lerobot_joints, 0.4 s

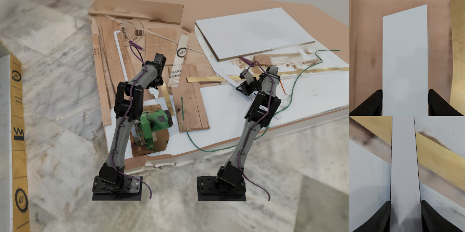R joints -29 160 140 -53 -41 -65, 559 -409 14, 51 47 -72, 68 -74 -1, 31. L joints -17 148 127 -51 -19 -36, 558 114 29, 38 22 -90, 38 -92 -6, 47. Camera -150 -4 903, 49 -2 -87, 0 -100 2
{"right_j1.pos": -28.6, "right_j2.pos": 160.1, "right_j3.pos": 140.2, "right_j4.pos": -53.2, "right_j5.pos": -41.2, "right_j6.pos": -64.6, "right_grip.pos": 35, "left_j1.pos": -17.0, "left_j2.pos": 148.2, "left_j3.pos": 127.3, "left_j4.pos": -50.9, "left_j5.pos": -18.5, "left_j6.pos": -35.8, "left_grip.pos": 53}

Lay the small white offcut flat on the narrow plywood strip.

{"right_j1.pos": -29.0, "right_j2.pos": 158.5, "right_j3.pos": 140.5, "right_j4.pos": -54.6, "right_j5.pos": -42.8, "right_j6.pos": -64.5, "right_grip.pos": 27, "left_j1.pos": -16.9, "left_j2.pos": 146.0, "left_j3.pos": 130.2, "left_j4.pos": -53.0, "left_j5.pos": -18.2, "left_j6.pos": -35.7, "left_grip.pos": 45}
